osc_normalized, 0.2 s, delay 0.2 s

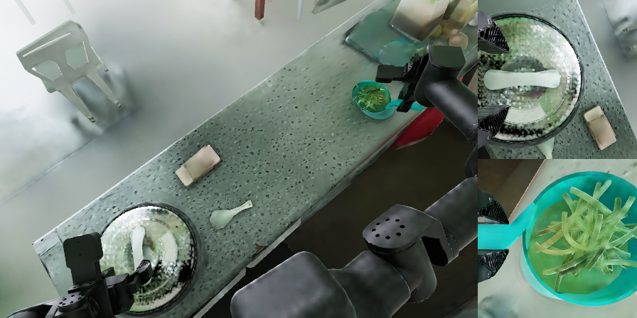R 279 -778 118, -5 -21 -98, 66 -74 13, 31. L 305 228 309, 34 -13 -93, -37 -93 0, 65. Camera 153 28 1010, 30 -21 -93, -58 -82 0

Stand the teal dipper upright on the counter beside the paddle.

[0.001, -0.003, 0.065, 0.000, -0.004, 0.001, 1.00, 0.000, 0.000, 0.000, 0.000, 0.000, 0.000, -0.24]
